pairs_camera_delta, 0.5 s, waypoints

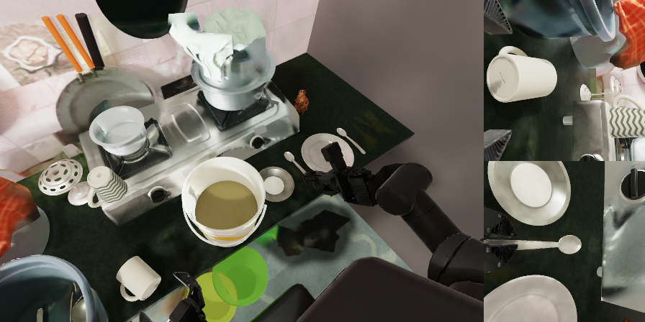R 236 54 875, -36 -4 93, 83 -47 30, 10. L -231 343 660, -78 -26 57, 59 -61 53, 108. Camera 819, 0 -54 -84

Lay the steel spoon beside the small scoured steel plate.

R: position x=+0 y=+0 z=+0 grip=-10 | L: position x=+4 y=+13 z=+3 rotation rx=+0.5 ry=-0.8 rz=-2.2
